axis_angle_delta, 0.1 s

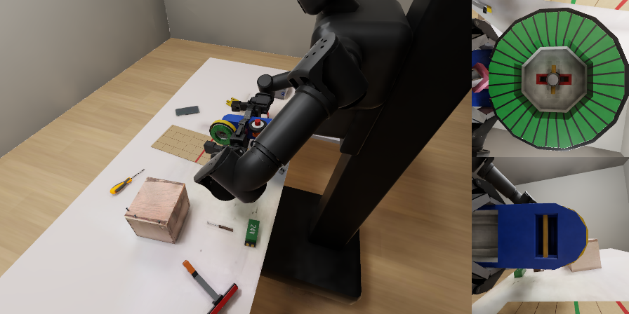R 254 -27 191, 3 100 2, -12 2 -99, 80. L 254 -18 192, -3 -100 0, 13 0 99, 81. Camera 57 743 851, 21 -65 -73, -95 -31 0

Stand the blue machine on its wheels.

right position: 0.0 0.0 -0.2; rotation: -0.94 0.10 0.32 0.3; gripper: 4.0
left position: 0.0 0.0 0.0; rotation: -0.89 -0.41 -0.18 0.1; gripper: 9.1
